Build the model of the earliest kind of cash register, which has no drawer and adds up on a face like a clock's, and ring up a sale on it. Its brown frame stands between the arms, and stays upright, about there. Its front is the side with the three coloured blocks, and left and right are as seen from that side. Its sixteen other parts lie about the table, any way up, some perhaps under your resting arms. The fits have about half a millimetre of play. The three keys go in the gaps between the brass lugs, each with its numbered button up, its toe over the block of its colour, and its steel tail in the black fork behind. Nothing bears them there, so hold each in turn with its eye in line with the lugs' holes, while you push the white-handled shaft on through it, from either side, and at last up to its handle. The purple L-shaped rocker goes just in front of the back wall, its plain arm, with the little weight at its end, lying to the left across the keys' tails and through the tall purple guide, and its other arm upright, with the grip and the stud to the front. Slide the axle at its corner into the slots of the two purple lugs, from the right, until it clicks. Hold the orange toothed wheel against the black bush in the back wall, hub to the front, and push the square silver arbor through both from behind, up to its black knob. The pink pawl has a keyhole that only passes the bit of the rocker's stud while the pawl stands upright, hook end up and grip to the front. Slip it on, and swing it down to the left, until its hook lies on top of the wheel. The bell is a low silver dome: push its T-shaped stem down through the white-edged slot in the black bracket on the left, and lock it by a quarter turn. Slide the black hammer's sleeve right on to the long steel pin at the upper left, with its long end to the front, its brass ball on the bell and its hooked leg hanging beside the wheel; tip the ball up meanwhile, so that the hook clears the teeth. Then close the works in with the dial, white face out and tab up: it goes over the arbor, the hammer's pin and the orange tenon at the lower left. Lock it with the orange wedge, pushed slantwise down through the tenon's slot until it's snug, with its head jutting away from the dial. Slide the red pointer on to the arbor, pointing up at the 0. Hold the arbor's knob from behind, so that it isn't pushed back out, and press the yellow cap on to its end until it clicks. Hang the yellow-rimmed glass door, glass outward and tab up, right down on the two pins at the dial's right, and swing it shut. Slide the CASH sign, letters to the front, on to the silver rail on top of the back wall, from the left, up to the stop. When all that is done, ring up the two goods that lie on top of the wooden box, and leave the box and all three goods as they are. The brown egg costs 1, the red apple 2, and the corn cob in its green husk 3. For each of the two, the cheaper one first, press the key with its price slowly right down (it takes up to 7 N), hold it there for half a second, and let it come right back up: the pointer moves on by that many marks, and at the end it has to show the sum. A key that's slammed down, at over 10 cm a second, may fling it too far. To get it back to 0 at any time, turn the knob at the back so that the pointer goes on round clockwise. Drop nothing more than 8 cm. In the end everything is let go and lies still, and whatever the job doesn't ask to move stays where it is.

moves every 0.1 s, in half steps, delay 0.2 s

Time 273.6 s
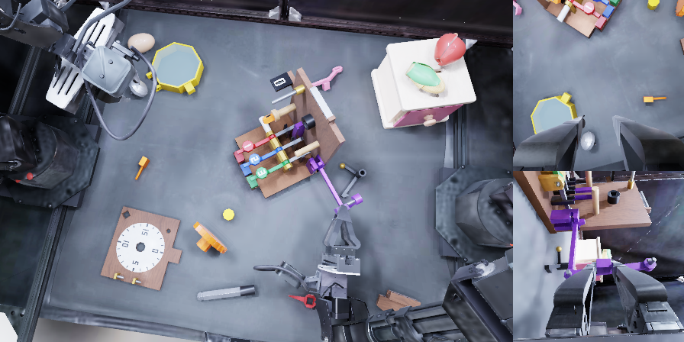C576 R539655273505497600503400497018 L447631318532595498549485586027

R482500539502500500490
R480498539
R482498541
R482500539
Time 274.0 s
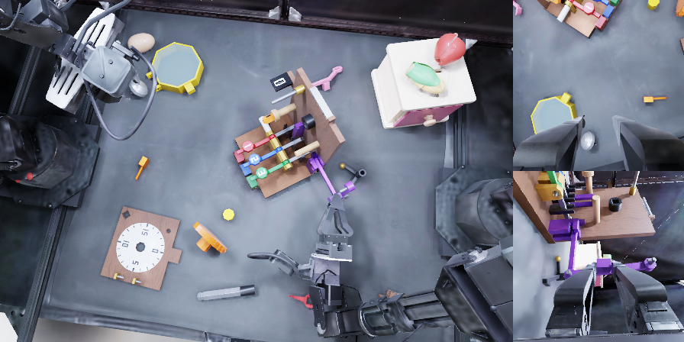C576 R536656278505497600503400496018 L447631318532595498549485586027

R482500539
R484500538
R485500534
R488498529
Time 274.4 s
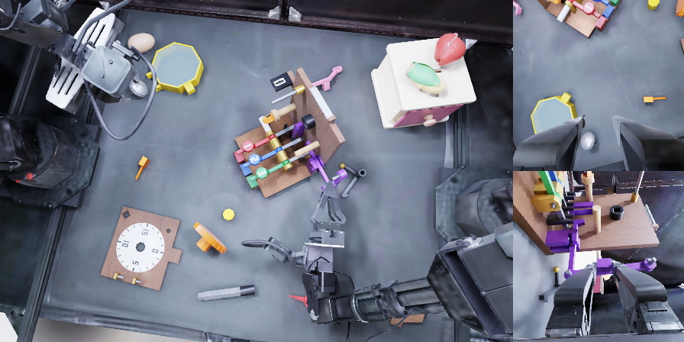C576 R533656284505496600503400496018 L447631318532595498549485586027

R492500520
R497500513
R496498511
R495498513
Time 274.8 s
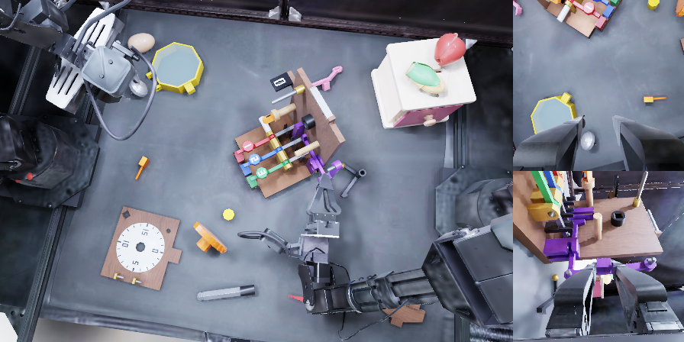C576 R532656287505496600503400496018 L447631318532595498549485586027

R493500516
R494500518
R496498517
R496500517
